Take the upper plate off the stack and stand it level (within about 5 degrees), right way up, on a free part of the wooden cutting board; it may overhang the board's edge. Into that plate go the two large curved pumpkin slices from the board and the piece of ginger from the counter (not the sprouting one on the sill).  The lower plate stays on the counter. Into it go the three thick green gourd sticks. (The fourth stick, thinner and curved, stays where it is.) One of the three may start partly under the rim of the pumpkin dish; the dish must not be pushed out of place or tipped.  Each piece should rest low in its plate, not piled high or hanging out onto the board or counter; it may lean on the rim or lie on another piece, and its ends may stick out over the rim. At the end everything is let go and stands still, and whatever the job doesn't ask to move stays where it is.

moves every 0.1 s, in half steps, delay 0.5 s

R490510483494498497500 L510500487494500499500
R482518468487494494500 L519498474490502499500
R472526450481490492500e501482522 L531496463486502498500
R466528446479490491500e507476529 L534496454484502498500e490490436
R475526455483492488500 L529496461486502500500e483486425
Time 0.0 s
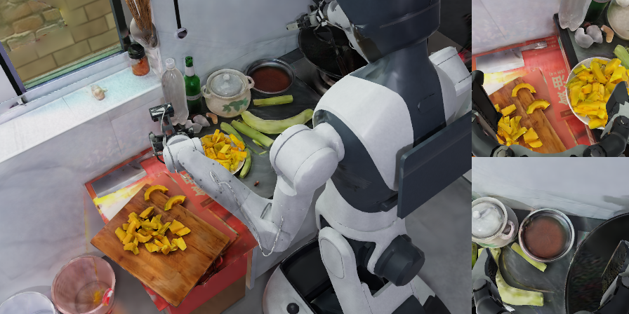C554 R553747583442558558572502570121e637762511 L447775478474557578594496534121e528772392

R475526455483492490500 L532502455482504502500
R472530448479490489500 L540500452482504498500
R475528455481492488500e519452543 L536498456484502498500e484478436
R477526457483492488500 L532496455484502500500e475470424
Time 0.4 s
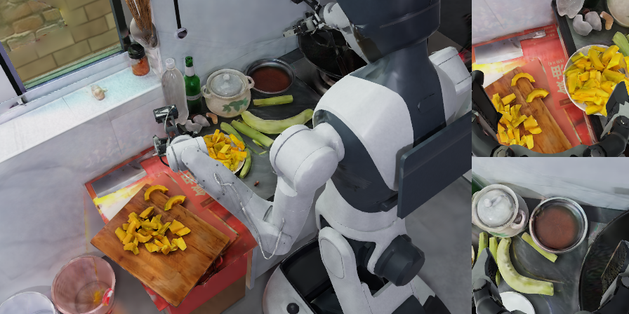C554 R548752574442567546568508573121e637760514 L453774472476564573594497534121e528771387

R474528452481490490500 L538500450480506500500
R474528452483492490500 L536500454482504498500
R477524461485494490500e491470523 L527498463486502500500e481468443
R480520465487494492500e490472519 L524498471488502501500e473460438
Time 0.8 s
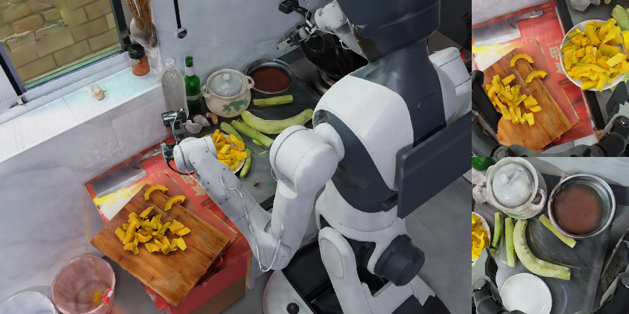C554 R542758563445577532564515575121e638753520 L459774463477572566595500533121e526768376

R485516474489494493500 L521500472488504501500
R487514478491496495500 L517500478492502499500
R486510480492496497500 L512498483494500499500e481466459
R492506485e506474517 L507500489e471458454
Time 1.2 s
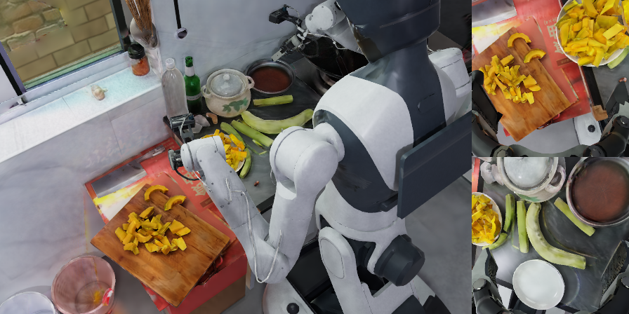C554 R536764553449584518561520577121e637748525 L466774455479579557595503530121e523764365

R495506489496498498500e511466522 L505502489
R500506498498500496500 L507502489496500500500
R497506494496498498500 L507498491496500500500e478464469
R493506489496498498500 L507498491496502500500e470454462
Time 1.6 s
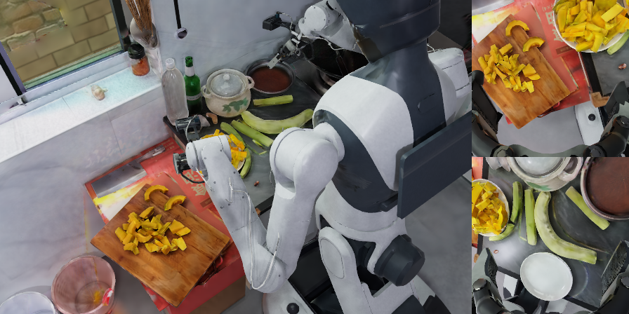C554 R534766549451586512559523577121e635745527 L469774451481582553596504529121e520759358

R494506487494498497500e502472514 L506502487494502501500
R493504489e506466519 L505500491
R502502504 L505498495e486474482
R502500504 L500500498e486476484
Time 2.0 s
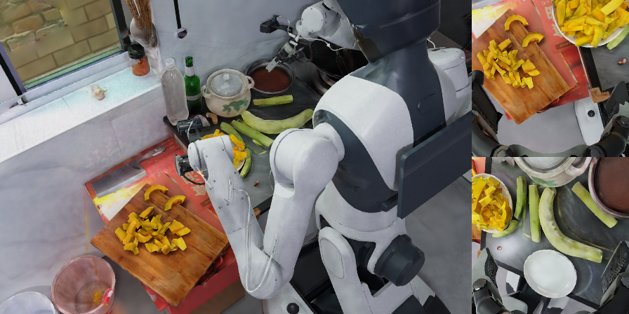C554 R533768546452587508558525577121e636740529 L471773449481584551596504529121e517753351

L500502496
hold
hold
hold
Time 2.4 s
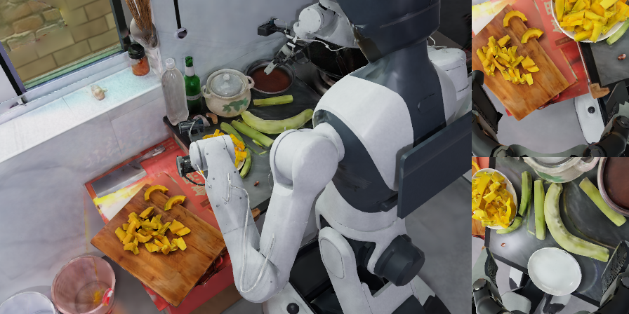C554 R531769544453588505558526577121e636738531 L472773448481584550596505529121e514748347

hold
L521508513497500496500
L540516523493500489500
L556520535492500485500e432468512
L560520537492500485500e417458516
L560524534490502487500
L562522536490500485500
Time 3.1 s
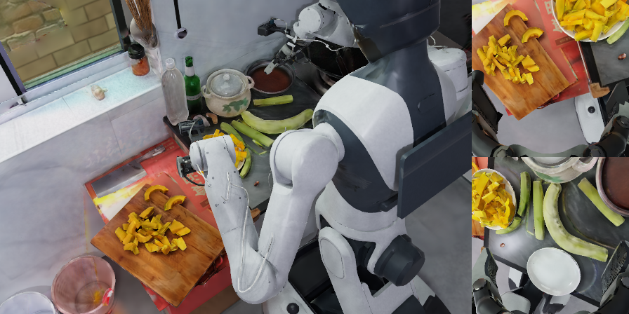C554 R531769544453588505558526577121e636737531 L473774448482586548596504529121e510744346

L562522538490500485500e431482550
L562520540492500485500e435482555
L534514522493502491500
L537514525495502491500
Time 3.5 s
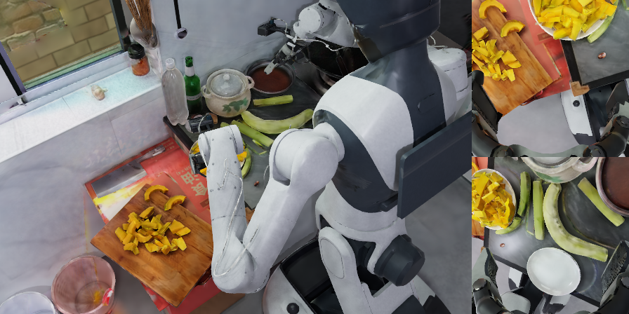C554 R531769544453588505558526577121e636737531 L484779454490590543595496530121e499740351

L549520530494498487500e471512553
L564522538492498483500e472516565
L535514524495500491500
L537514527495500491500
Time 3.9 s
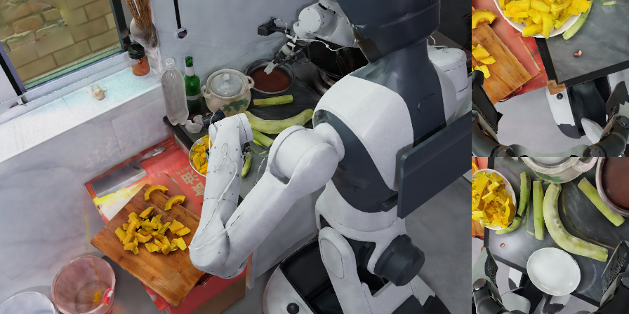C554 R531769544453588505558526577121e636737531 L494782461499592538594488532121e489738359

L549522530491498489500e487516555
L562524538492500485500e486518565
L536514522495500491500
L538518523495498489467
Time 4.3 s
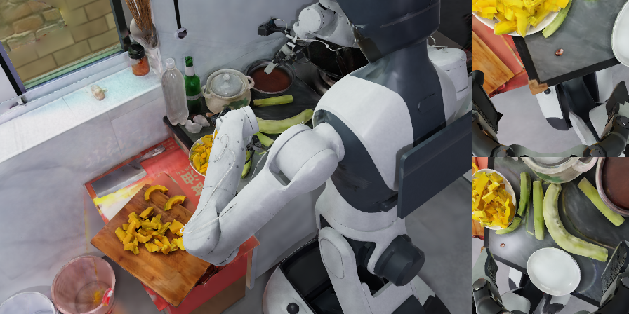C554 R531769544453588505558526577121e636737531 L504786466507594533592481534121e485741368

L551526528492498485467e498514550
L562530534490498483477e499514560
L534518520495500491495
L534518518495500491460
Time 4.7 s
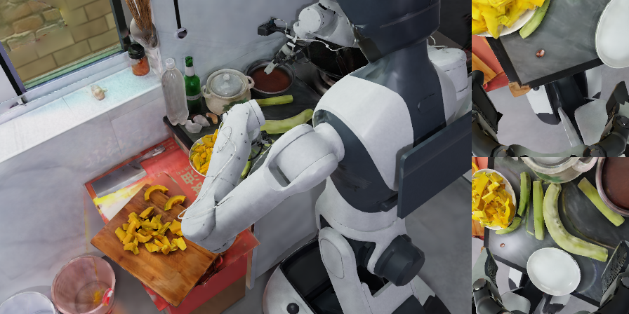C554 R531769544453588505558526577121e636737531 L513790472514595529590476536121e483745379

L538522521493498489460e502506536
L542522521493498489468e499502538
L528518516495500493488
L525514513495500493500
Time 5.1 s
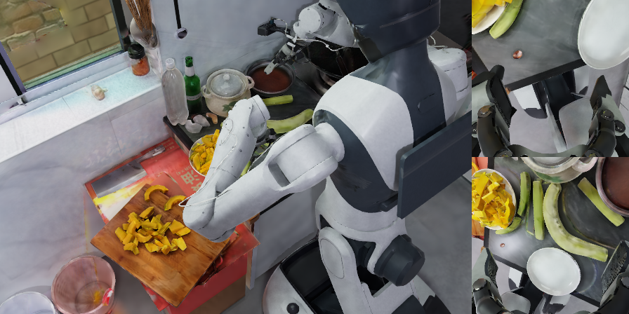C554 R531769544453588505558526577121e636737531 L523795477523594524587469538088e483748388

L521512511497500494479
L517510508497500496479
L515510506497500496486e490490515
L513508506e488488515
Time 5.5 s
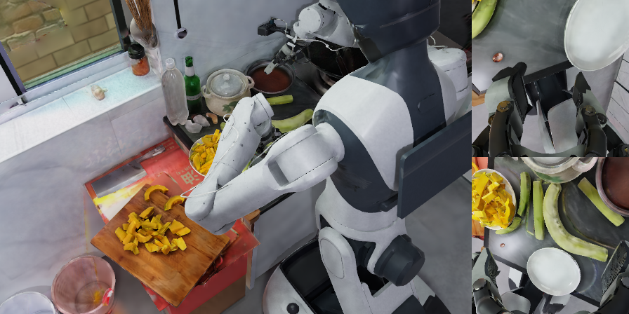C554 R531769544453588505558526577121e636737531 L529799480528594521585465540047e484749393

L505508505498498500500
L509508505498498498500
L511506505
L508506501
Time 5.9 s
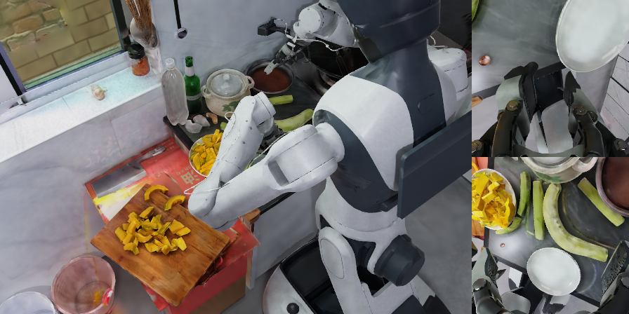C554 R531769544453588505558526577121e636737531 L534801482533592519583462541025e485751396

L504504498e493492505
Le494492503
hold
hold
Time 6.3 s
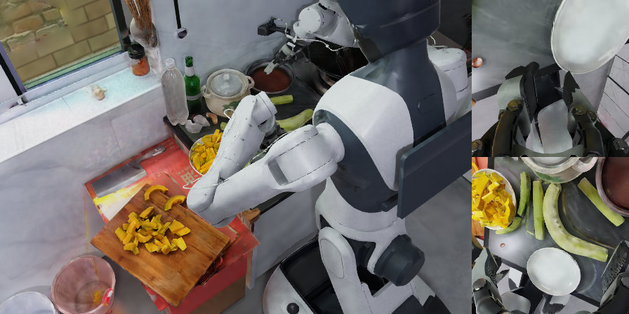C554 R531769544453588505558526577121e636737531 L534802484533592519582462542024e485750398

hold
hold
hold
L507526505
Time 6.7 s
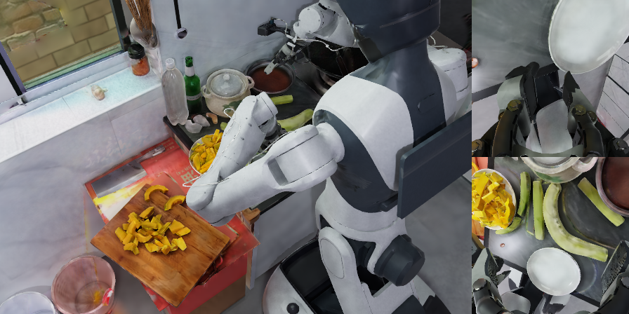C554 R531769544453588505558526577121e636737531 L536803484534592518582461542024e484750399

L517550508
L528566505
L528564505
L522554505
L518542504
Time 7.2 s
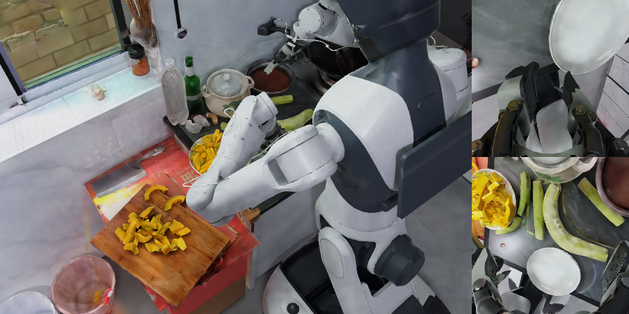C554 R531769544453588505558526577121e636737531 L535804484534592519582462542024e485750399

L514534504
L514528504
L512522501
L510518501e520516498
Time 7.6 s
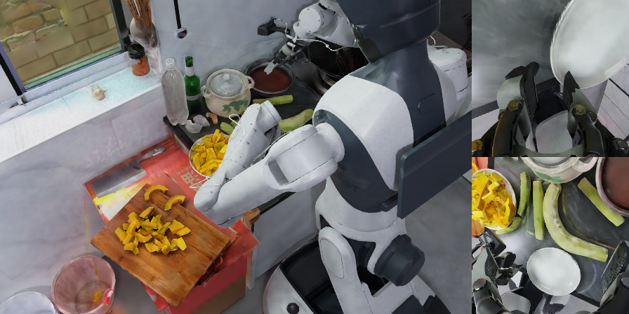C554 R531769544453588505558526577121e636737531 L540816486533592518582462543024e490755400

L506512501e519514496
L508510501
L506510503
L506512503
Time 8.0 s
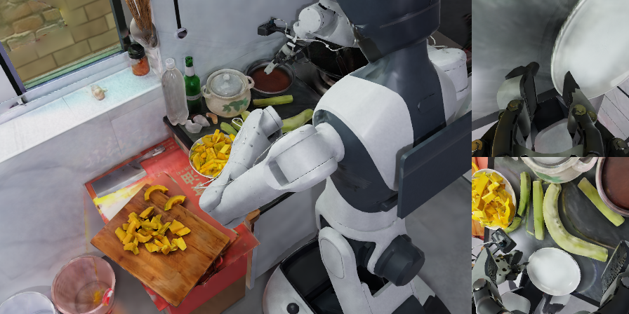C554 R531769544453588505558526577121e636737531 L541822487533592518582462543024e492757401

L506514503
L506510501
L504504500498500498476
L504500500500502498476e510506499
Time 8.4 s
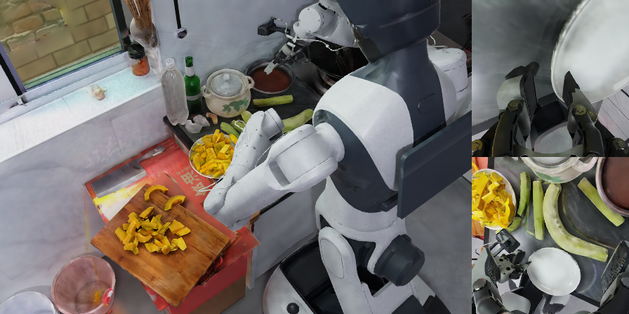C554 R531769544453588505558526577121e636737531 L543824487534592518582462543024e495759401

L502498500500502498487e508506497
hold
hold
hold
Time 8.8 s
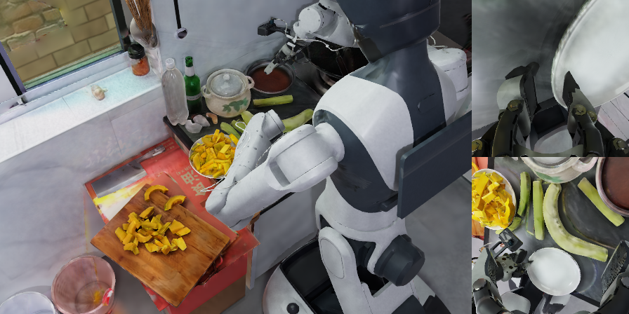C554 R531769544453588505558526577121e636737531 L543826487534592518582462543014e496760401

hold
hold
hold
hold
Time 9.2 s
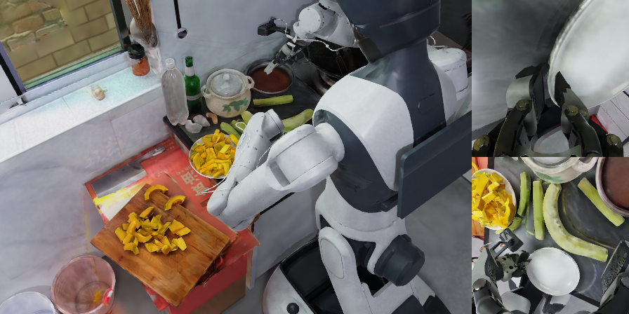C554 R531769544453588505558526577121e636737531 L543826488535592518582461542005e497760401

L498488498
L496476498
L490468497
L486466496
L481474494
L478482495
L480486498
L488490501
L490490499
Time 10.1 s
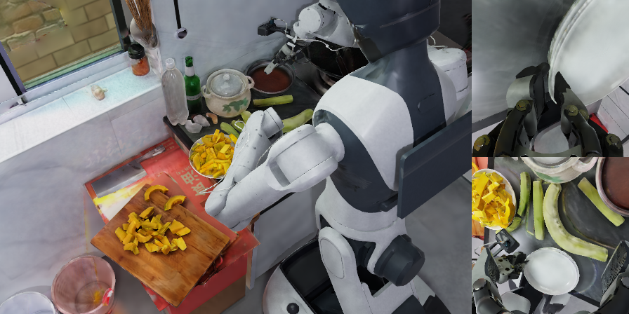C554 R531769544453588505558526577121e636737531 L542822485535592517582462542004e495759400

L490490499
L488490497
L488490497
L490492497
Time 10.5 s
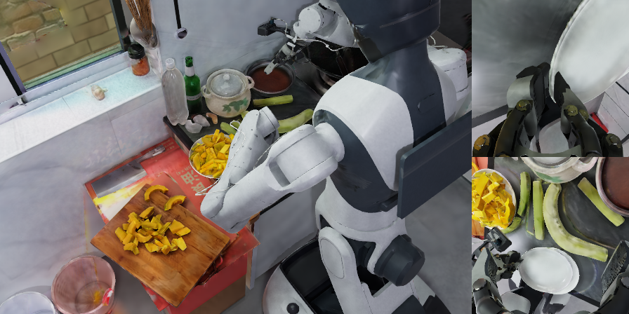C554 R531769544453588505558526577121e636737531 L538820484534592517582462543004e493757398

L494494499
L500494502
L500494504
L502496504
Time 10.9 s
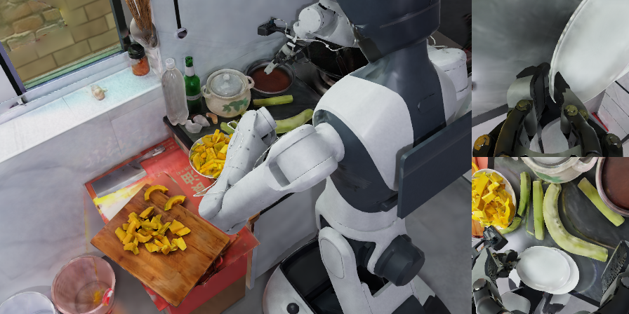C554 R531769544453588505558526577121e636737531 L536819483534592517582462542004e492757396

L502496502
L500496502
L500496502
hold
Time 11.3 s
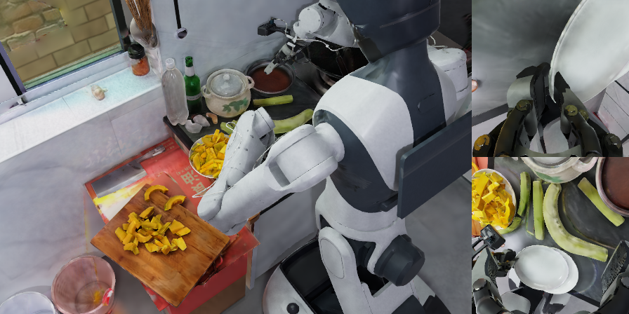C554 R531769544453588505558526577121e636737531 L535819483535592517582461542003e491756396

hold
hold
L500498502500500500519
L500500502500500502519
L500500500500500502515
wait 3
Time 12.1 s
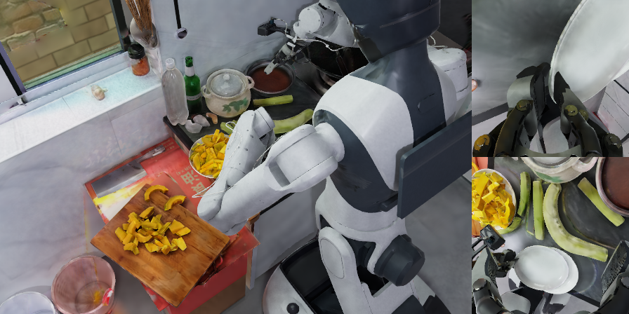C554 R531769544453588505558526577121e636737531 L535818483535592517582461542006e491756396

hold
L504504502505498493500
L507508505508498485500
L510516503511498475500
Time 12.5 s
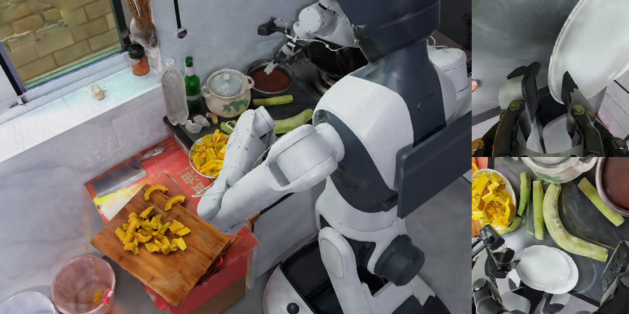C554 R531769544453588505558526577121e636737531 L535818483534592517582462542021e492756395

L509518505514498471500
L506518501511498477500
L504514500508498483500
L502506500503498490479
L498504500500498496479
L500498502500500498489
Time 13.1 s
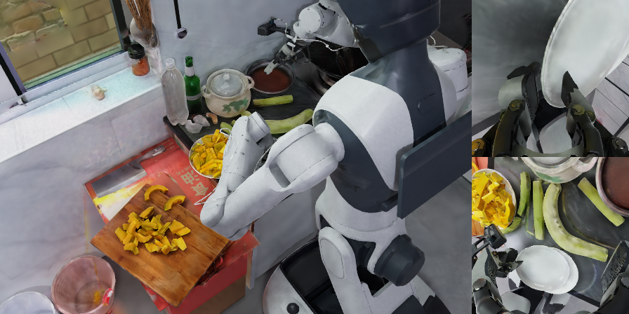C554 R531769544453588505558526577121e636737531 L538819485546586524577448538021e493758392

hold
hold
hold
L498488500503500494498
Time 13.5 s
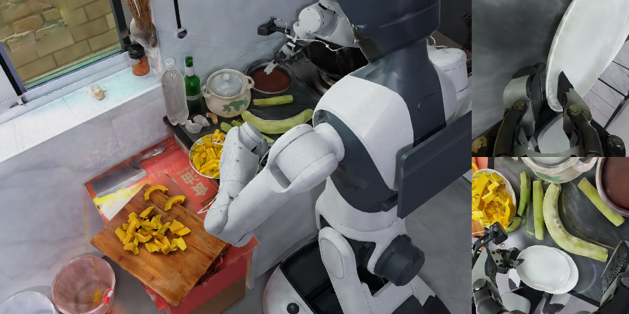C554 R531769544453588505558526577121e636737531 L539822485554579528570439536003e496759388

L496474500507500489498
L492462497510498481498
L494450497513500475498
L492458497510500481498
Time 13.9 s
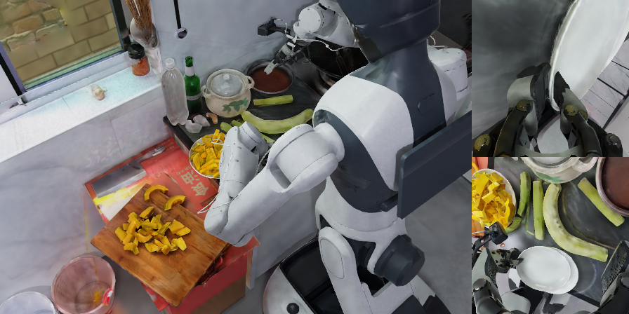C554 R531769544453588505558526577121e636737531 L539822485554579528570439536003e496759388

L492468499510498487498
L498482500505500493498
L500492500
L500496502
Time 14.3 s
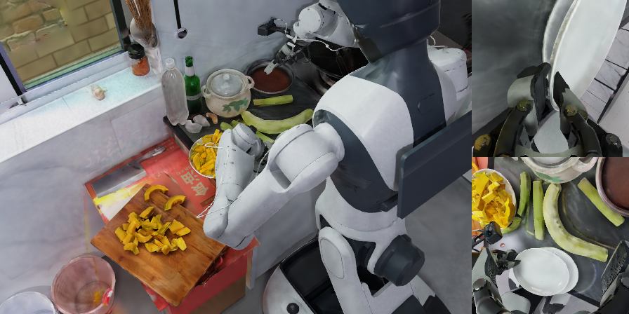C554 R531769544453588505558526577121e636737531 L538815484564570533562428532003e495758385

L502494504
L502494504
L502496502
hold
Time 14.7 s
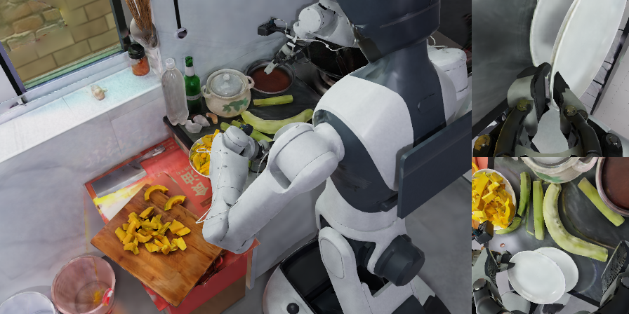C554 R531769544453588505558526577121e636737531 L537812484567565535558424530003e495757382

hold
hold
hold
L487500478502490500498
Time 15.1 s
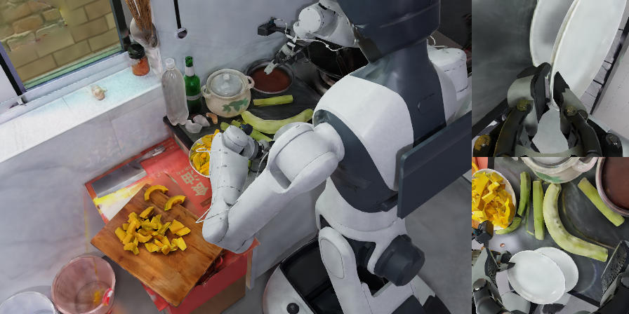C554 R531769544453588505558526577121e636737531 L537811484567565535558424530003e495757381

L473500456500482500498
L464506433498478500498
Re508472513 L464506431498476500498
Re510466515 L462506429498476500498
R505500507 L478506451498484500498
L476506451498484502498
L471502444500480500498
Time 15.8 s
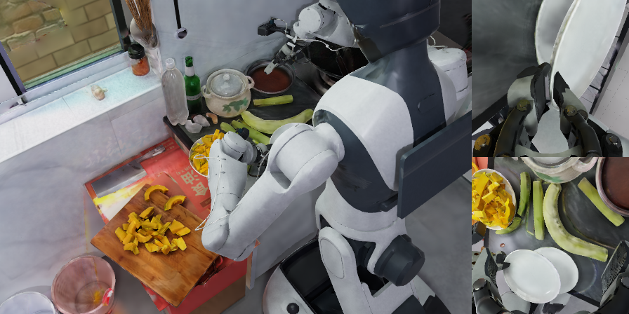C554 R531769544453588505558526577121e636736532 L533811478564564543554423534003e495753373

Re507472511 L462506429496476500498e519444428
Re506468513 L476508447496484500498e518464452
R504504502 L476506449498484500498
R499510494502500498500 L467504444500480500498
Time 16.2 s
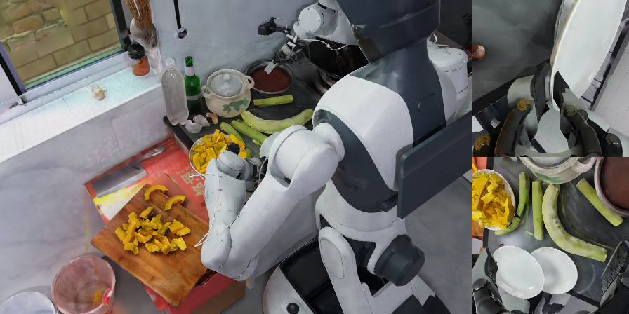C554 R532769544453588506558526577121e637733533 L527811468557564552548423541003e496745358

R497514488 L462510429496476502498
R497510490 L476508447496484502498
R497514488 L478508449498486500498
R498520484502500498500e503488504 L467506444500480500498
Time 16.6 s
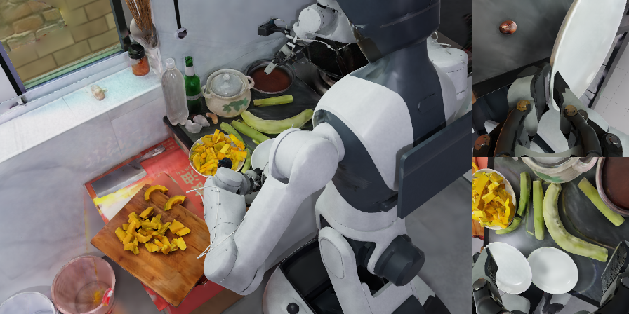C554 R531769544453588505558526577121e638731534 L520811457550563559542423548003e499736348

R499526478e502488504 L458514430496476500498
R500516486 L474512448496482500498e540480473
R500518486502500498500 L472510452498482500498e544486473
R498526480504500498500 L464510445500478500498
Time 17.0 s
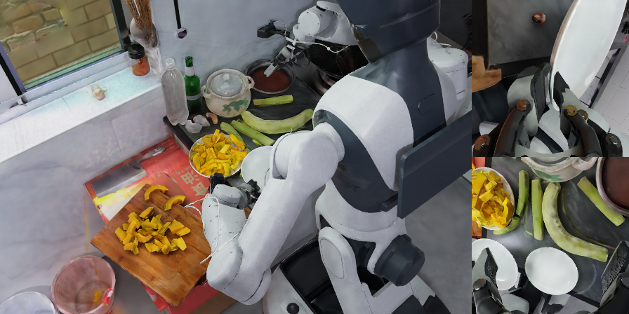C554 R531770543454588506558525578121e638731534 L515812448542564565536423553003e501728340

R497534471504500497500 L456514432498476502498
R498526480 L472512450496484502498
R498524480502498498500 L469512454498482500498
R498528480504500498500 L462512447500478500498
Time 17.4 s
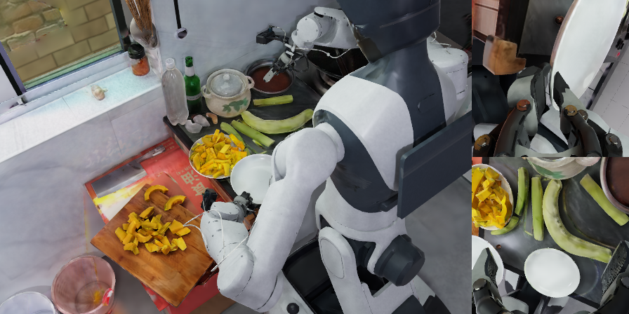C554 R531774540455589509559522578121e637731534 L508813437532563570527423557003e509721334

R497536471504500497500 L454518432498474500498
R499526478 L470512452498484500498
R498526480502498498500 L469512454498484500498e537502492
R498530480504500498500 L462512449498480500498e543506493
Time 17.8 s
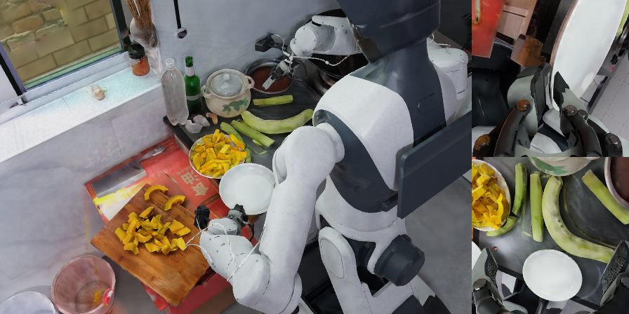C554 R530778537456589512559519579121e636733533 L501814427522563574519423561003e516718330

R499536472502500496500 L453518436498474502498
R501526478 L469510456500482502498
R500526482502500496487e493518491 L471512454498482500498
R500530482504500497487e491522489 L462512447498480500498
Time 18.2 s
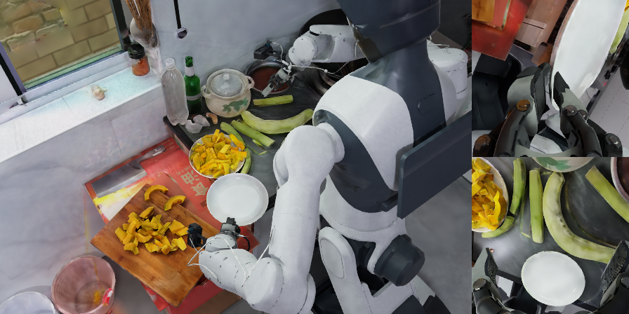C554 R529783533457589515559516579121e635734532 L494816417512564576510423563003e523717328

R500538470502498496491 L454518434498476500498
R500526480 L469512454498484500498e526514501
R500528480502500498485 L471518458498484502498e528520503
R498530480504500498485 L461522453500478502498
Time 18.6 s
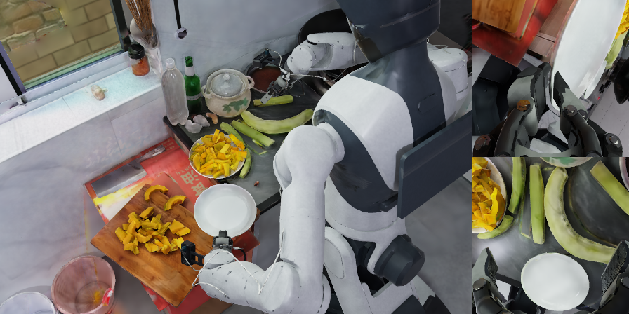C554 R529788530458589518560512579118e633737531 L487818407500564577501423564003e529718327

R501538472502498496490 L455530440500474500498
R502528482e494524485 L471520460500484500498
R502528484502500496486e494528481 L474526465498484500498
R501534478502500496486 L471536458500478500498
